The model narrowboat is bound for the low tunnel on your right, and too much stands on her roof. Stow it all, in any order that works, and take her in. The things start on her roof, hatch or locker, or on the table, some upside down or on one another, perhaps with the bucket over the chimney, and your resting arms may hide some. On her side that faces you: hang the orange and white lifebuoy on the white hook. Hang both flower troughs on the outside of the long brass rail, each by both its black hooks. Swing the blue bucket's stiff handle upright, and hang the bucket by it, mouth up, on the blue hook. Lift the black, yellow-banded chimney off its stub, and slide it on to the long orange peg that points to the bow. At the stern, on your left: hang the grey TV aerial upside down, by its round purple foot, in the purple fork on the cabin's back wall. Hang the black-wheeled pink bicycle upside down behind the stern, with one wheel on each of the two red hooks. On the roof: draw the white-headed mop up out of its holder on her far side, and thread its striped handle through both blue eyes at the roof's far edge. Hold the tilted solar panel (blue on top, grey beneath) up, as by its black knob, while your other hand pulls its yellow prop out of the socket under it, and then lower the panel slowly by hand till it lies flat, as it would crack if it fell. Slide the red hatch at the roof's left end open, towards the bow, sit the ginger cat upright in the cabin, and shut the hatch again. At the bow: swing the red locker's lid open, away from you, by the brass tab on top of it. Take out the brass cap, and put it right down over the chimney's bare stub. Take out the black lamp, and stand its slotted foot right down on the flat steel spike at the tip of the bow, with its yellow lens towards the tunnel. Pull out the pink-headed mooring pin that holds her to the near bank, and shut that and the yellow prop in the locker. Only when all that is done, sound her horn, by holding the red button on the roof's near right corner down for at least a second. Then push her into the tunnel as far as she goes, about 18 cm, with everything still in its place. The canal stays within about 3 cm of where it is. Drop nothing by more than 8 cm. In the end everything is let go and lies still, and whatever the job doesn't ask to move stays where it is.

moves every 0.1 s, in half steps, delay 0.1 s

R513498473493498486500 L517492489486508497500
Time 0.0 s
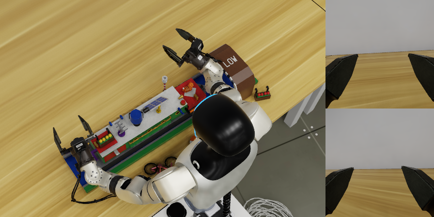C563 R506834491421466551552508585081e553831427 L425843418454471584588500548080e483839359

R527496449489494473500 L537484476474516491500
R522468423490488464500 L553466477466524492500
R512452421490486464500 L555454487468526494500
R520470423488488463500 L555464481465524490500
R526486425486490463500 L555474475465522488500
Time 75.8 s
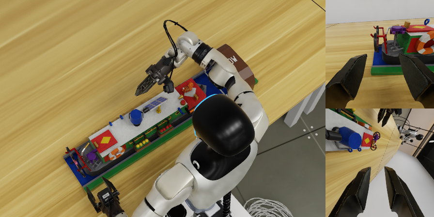C563 R480831435430546445490418444023e544804439 L449866378447515583584500554051e477824324

R501502512525482515500e502474504 L566470541504522500500
R501498510523484515500e502472504 L560474539502520500500
R500500508521482515500 L560476545502522500500e500492492
R500502506519482515500 L559478555502524500500
R501500510521484515500 L553478555504522502500
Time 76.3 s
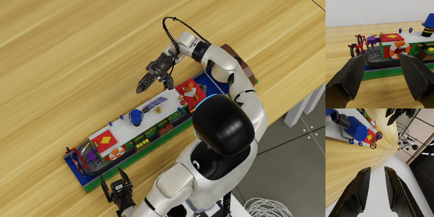C563 R479830437431545443507426433023e544801440 L460860387458513590590499543051e475821323

R501498512523484515500 L553478561504524502500
R503496512525482517500 L551478565504524502500
R503496510525484515500 L549480564504524500500
R503496510525484515500e502480502 L549484566502524500500
R502496508525482515500e500478502 L550486570502526500500
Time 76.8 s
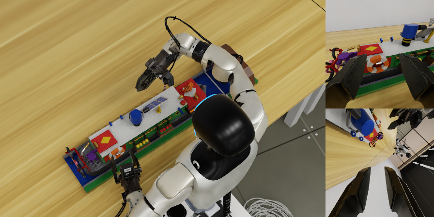C563 R480829439433546442524440424023e545800440 L469856400472509596596500528051e473822327

R502496508521484515500 L543486566502524500500
R504500508519484515500 L541488564502524498500
R505496510521486517500 L539488564502522498500
R505498510521486515500 L539488560502520498500
R504500508516490509500 L528492541502514498500
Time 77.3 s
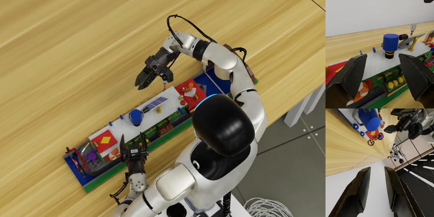C563 R480828440433545441540455420023e545798440 L477853415489506599599501511051e471825333

R506500506521486511500e500484500 L517494519500510498500
R508498506527482517500e504482502 L510496507
R510494505529478523500 L506496504
R510496501529476525500 L506492504
R512494501531474524500 L506492506
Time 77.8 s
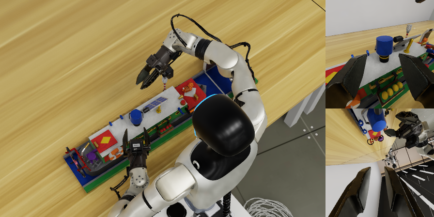C563 R481826439435546439557475421023e547796441 L478853417492507599600500508051e471825335

R514496499533474524500 L506492506
R516496497533476524500 L506494504
R518494495533476524500e514480503 L504496502
R516494493531476522500e510478501 L504498502
R514496493525478521500
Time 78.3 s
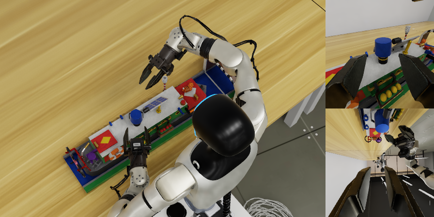C563 R485824438439548438573505432023e550795442 L479852417493507600600500507051e471825335

R512500497521484517500
R510496499523486517500
R514498499525484517500
R512498499521484515500
R506500502514490509500e496484498
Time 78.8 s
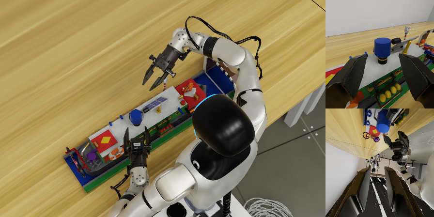C563 R488823436440549437579522442023e552793442 L479852418493507600600500507051e471825335

R502500504508496504500e494484496
R500502506
R500502508
R498500506
R498498506
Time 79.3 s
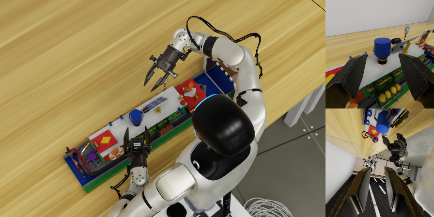C563 R488824436441550437580526446023e552791442 L479852418493507600600499507051e471825335

R498498506
R498498504
hold
hold
hold
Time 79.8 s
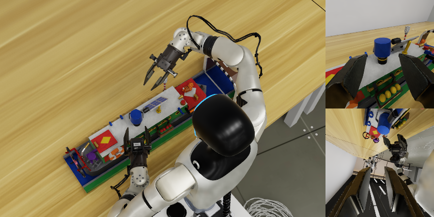C563 R488824437441551437580527446023e552791442 L479852418493507600600499507051e471826336

L497502518500498500500
L496502532
L492506536498494500500
L489508521498494502500
L490504509
L490502503
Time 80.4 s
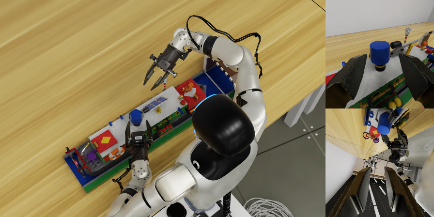C563 R488823437441551437580527446023e552791442 L480853423492506600600499508051e471828340

L492500508
L493500516
L493500518
L491502516
L491502513
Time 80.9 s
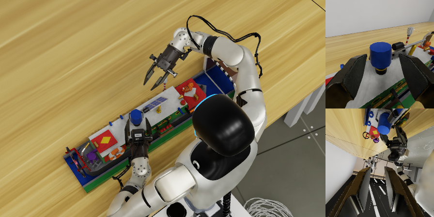C563 R488823437441551437580527446023e552791442 L480853426492506599600500508051e471829341

L491502514
L493502516
L493500514
L492500506
L492498502
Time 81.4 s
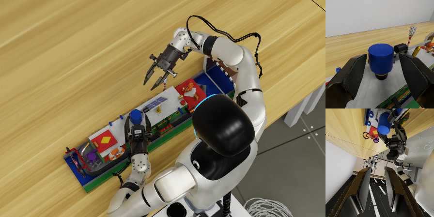C563 R488823437441551437580527446023e552791442 L479853428492506599600500508051e471830344

L492498502
L492498502
L492498502
L496498502
hold
hold
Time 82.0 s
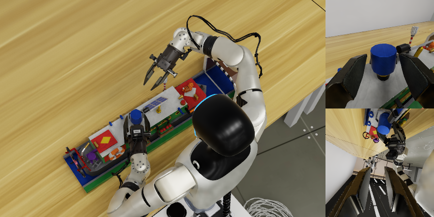C563 R488823437441551437580527446023e551791442 L478853429491506599600500509051e471830344

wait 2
R485512487 L500500500500500500477
R471524473500502500500 L500500500500500500477
R477524477 L500500500500500500488
R491516490 L500500500500500500491
R500506498 L500500500500500500491
